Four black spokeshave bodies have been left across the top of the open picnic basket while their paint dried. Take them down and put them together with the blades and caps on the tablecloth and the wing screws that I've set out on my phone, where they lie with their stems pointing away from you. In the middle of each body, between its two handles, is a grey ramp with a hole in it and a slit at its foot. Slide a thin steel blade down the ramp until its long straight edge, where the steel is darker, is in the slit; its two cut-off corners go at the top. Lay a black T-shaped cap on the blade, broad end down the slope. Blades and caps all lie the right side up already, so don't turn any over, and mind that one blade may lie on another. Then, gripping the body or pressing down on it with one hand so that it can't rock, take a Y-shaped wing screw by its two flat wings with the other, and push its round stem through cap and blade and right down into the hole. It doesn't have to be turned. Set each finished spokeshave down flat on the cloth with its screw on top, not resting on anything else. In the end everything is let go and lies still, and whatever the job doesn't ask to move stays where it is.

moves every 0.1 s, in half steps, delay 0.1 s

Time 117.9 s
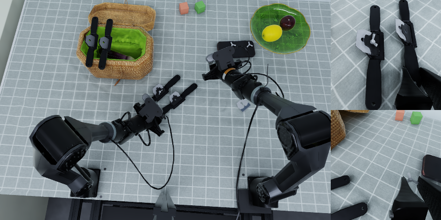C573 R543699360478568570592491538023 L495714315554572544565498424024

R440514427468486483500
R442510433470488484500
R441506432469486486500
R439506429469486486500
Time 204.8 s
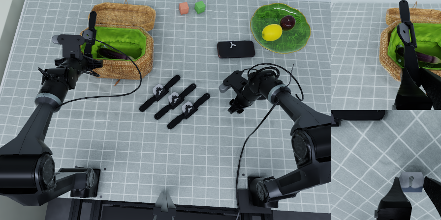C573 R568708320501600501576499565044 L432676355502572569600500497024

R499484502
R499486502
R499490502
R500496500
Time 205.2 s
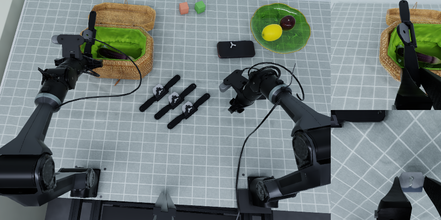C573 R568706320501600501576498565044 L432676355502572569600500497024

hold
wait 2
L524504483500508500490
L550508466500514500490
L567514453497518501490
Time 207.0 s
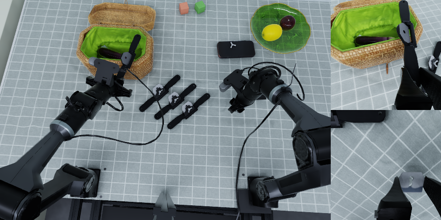C573 R568706321501600501576498565044 L461680334524573564594499466024

L551512464503520499490
L551512464500520500490
L561512459500524500490
L573514451500528500490
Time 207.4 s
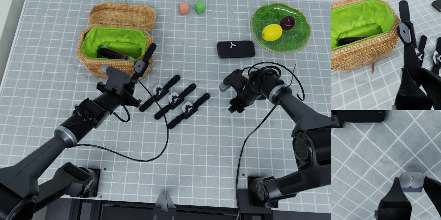C573 R568706321501600501576498565044 L471681328532573561589499455024

L551512464500520500490
L551512462500520500490
L560514457498524499490
L572518447498530499490
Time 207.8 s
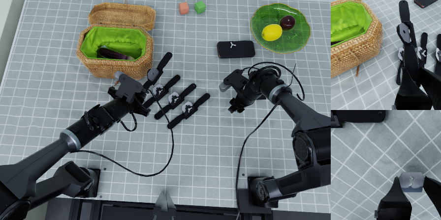C573 R568706321501600501576498565044 L480682322539572557583499444024

L551516462497522501490
L552522460497520503490
L559524454497522503490
L570524448497528503490
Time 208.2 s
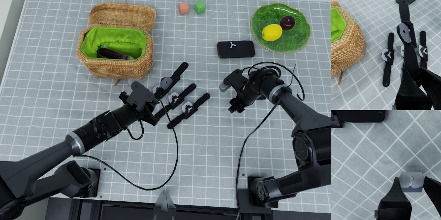C573 R568706321501600501576498565044 L489682315546572551575498434024

L551518464497520503490
R491494495510500502500 L552524465494518498490
R484486487522502504500 L561530459491520496490
R476482484530502505500 L571536450488522493490
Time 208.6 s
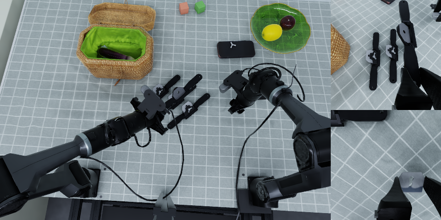C573 R567705319501600503576497565044 L498685309552573545568497426024

R468482483539502511500 L571548450487520490490
R460482480544502513500 L567556453485516488490
R470488488532502510500 L546544469490510492490
R465490486533502515500 L532548472493506495490
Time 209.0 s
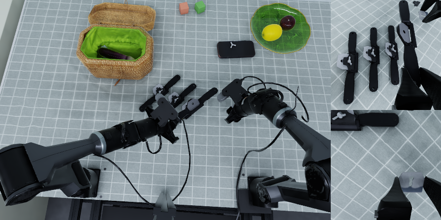C573 R562703314496597522577488563044 L509691302560572534560488421024

R456492481538500519500 L529556475495502496490
R446494468541498527500 L530560473500502500490
R462494483529498520500 L519550479
R458492481530498522500 L517550483510498508490
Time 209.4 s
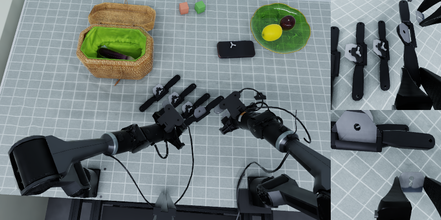C573 R556703309487591539577484562044 L514698298563571531558483420024

R449498476530498529500 L519558484515498512490
R444504468527498534500 L518564481518498515490
R452504475523496530500 L511556487516498515490
R462506483514498525500 L507542494511498511490
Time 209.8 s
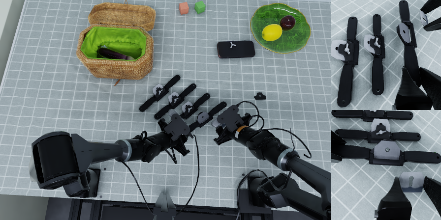C573 R549704303474582551578487561044 L518705295559572536559491420024

R468508490507502520500 L503532499508498507490
R473512492502502518500 L501528498504500506490
R479516494501502513500 L501526498504500506490
R483514493499502513500 L499524497
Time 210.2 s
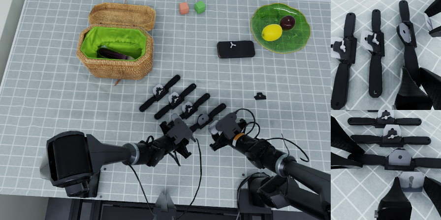C573 R544706300466577554578492561044 L519709295557573539560496420024

R485512494501500509500 L499520497
R487512495499502508500 L499520497
R487512495500500506500 L500520496
R486512497502500507500 L500522496502502505490
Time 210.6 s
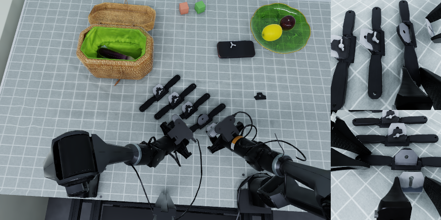C573 R542708298462576553578496562044 L519711295556573540561496421024

R492508499500502506500 L498518495502502505490
R497504503500504504500 L497514497
R499502504 L497512497
R499502504 L499512497
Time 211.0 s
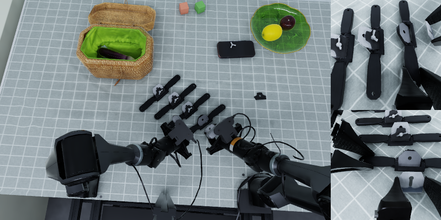C573 R541709297460575553578498562044 L519712294556573540561497421024

R499502504 L497512497
R500502504 L497512497
L496510499
L496506499
